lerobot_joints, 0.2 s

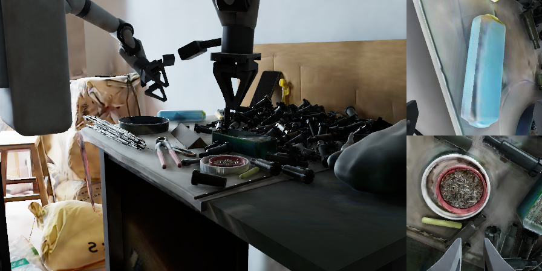R joints -59 80 -84 -133 -21 15 -58, 289 -190 121, 0 6 -100, 85 52 3, 17. L joints -37 58 -36 -60 53 37 -64, 471 383 88, 30 -68 -67, -34 -73 59, 89. Camera -178 -750 210, 57 80 -20, 82 -58 0
{"right_j1.pos": -59.5, "right_j2.pos": 79.5, "right_j3.pos": -83.9, "right_j4.pos": -133.0, "right_j5.pos": -20.8, "right_j6.pos": 15.2, "right_j7.pos": -57.7, "right_grip.pos": 19, "left_j1.pos": -37.0, "left_j2.pos": 58.2, "left_j3.pos": -36.3, "left_j4.pos": -59.9, "left_j5.pos": 52.9, "left_j6.pos": 37.4, "left_j7.pos": -64.2, "left_grip.pos": 99}

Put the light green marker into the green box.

{"right_j1.pos": -59.2, "right_j2.pos": 80.8, "right_j3.pos": -83.9, "right_j4.pos": -129.3, "right_j5.pos": -25.6, "right_j6.pos": 3.6, "right_j7.pos": -56.3, "right_grip.pos": 20, "left_j1.pos": -37.0, "left_j2.pos": 58.2, "left_j3.pos": -36.3, "left_j4.pos": -59.9, "left_j5.pos": 52.9, "left_j6.pos": 37.4, "left_j7.pos": -64.2, "left_grip.pos": 99}
